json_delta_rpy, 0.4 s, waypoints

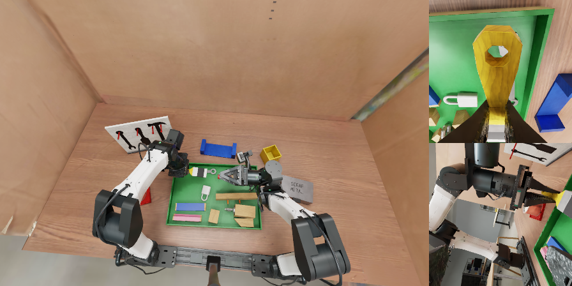R 291 -8 214, -3 100 -1, 25 0 -97, 96. L 341 154 99, 8 -24 -97, 99 -4 9, 16. Camera 62 10 881, 48 3 -87, 8 -100 1

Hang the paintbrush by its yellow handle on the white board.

{"right": {"position": {"x": -0.1, "y": 0.0, "z": 0.1}, "grip": 1.00}, "left": {"position": {"x": 36.3, "y": 54.2, "z": 55.4}, "rotation": {"roll": 16.1, "pitch": -20.1, "yaw": -20.6}, "grip": 0.00}}
